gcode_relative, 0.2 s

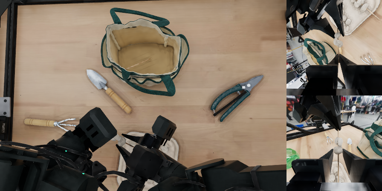R -31 90 111, 45 79 -42, 87 -49 1, 23. L -4 140 155, 38 -37 -85, -48 71 -52, 1. Camera 4 -1 706, 12 8 -99, 0 -100 -8

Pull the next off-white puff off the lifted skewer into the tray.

T1 G91 G1 X0.1 Y0.1 Z-0.4 A0.0 B0.2 C0.1 S10.8
T2 G91 G1 X0.0 Y0.0 Z0.0 A0.0 B0.0 C0.0 S0.0
